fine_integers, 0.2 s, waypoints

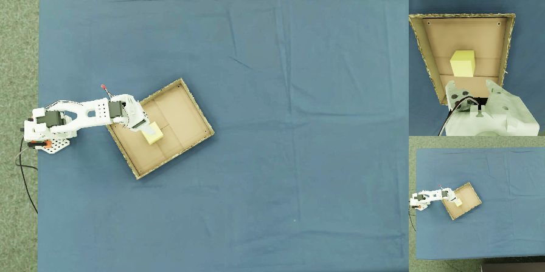R 231 22 80, 27 3 -96, -48 87 -10, 51. Camera 344 -118 1221, 3 8 -100, 100 -2 2
23114,2197,8039,-7401,27740,-541,5131

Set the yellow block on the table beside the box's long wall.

22908,-599,7634,-7093,27021,-1172,6248
